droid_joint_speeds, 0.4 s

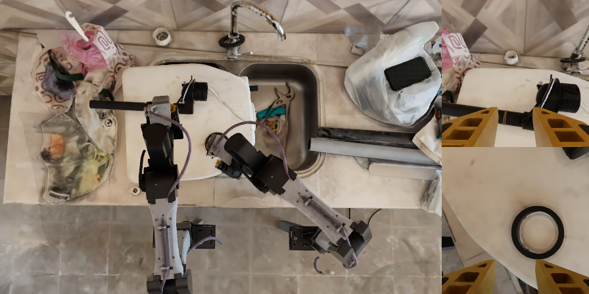R joints 50 93 89 -52 -8 -12, 249 103 226, 25 51 -82, 90 -44 0, 31. L joints 6 66 69 -32 0 0, 366 269 314, 87 9 -49, 10 -99 -1, 28. Camera 113 107 1343, 14 0 -99, 2 -100 0

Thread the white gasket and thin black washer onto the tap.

[0.01, 0.08, -0.07, 0.16, 0.01, 0.01, 0.67, 0.00, 0.00, -0.01, 0.01, 0.01, 0.00, 0.70]
